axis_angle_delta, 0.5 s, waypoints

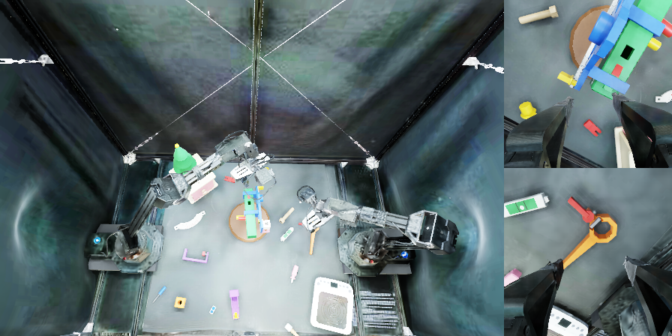R 92 -261 109, 1 2 -100, 55 -83 -1, 63. L 219 1 224, -30 -14 -94, -59 81 7, 39. Camera -217 19 1256, 44 -1 -90, 1 -100 2

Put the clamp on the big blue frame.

right position: 1.0 -1.6 -5.1; rotation: -0.85 0.37 0.38 1.1; gripper: 6.3
left position: 0.0 0.0 0.0; rotation: 0.85 -0.31 0.42 0.1; gripper: 4.0
